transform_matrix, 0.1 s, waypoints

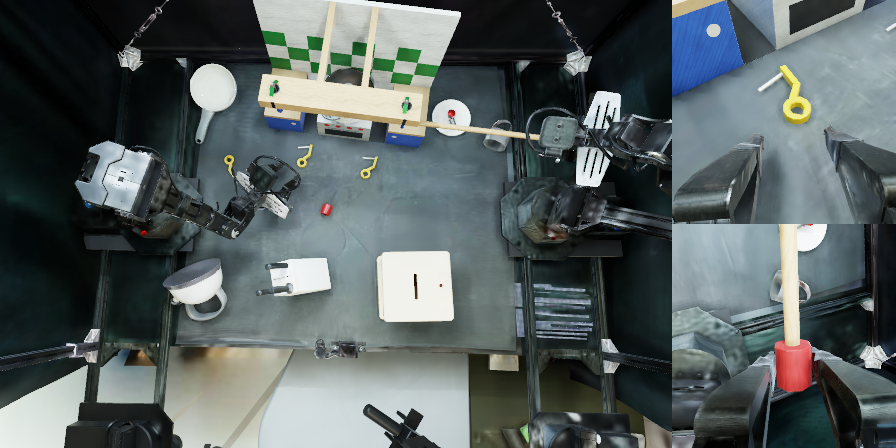R 99 -381 287, 37 19 -91, 93 -12 35, 23. L 107 156 29, 72 -53 -44, -60 -80 -1, 42. Camera -200 22 1029, 18 1 -98, 2 -100 -1
right matrix: 0.039 0.928 0.371 0.099 0.975 -0.117 0.190 -0.381 0.220 0.354 -0.909 0.287; gripper: 0.023
left matrix: 0.345 -0.601 0.721 0.107 -0.276 -0.799 -0.534 0.156 0.897 -0.015 -0.442 0.029; gripper: 0.042

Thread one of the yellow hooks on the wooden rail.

right matrix: 0.040 0.929 0.367 0.100 0.974 -0.118 0.192 -0.375 0.221 0.350 -0.910 0.288; gripper: 0.000
left matrix: 0.346 -0.603 0.719 0.107 -0.277 -0.798 -0.536 0.157 0.897 -0.014 -0.443 0.029
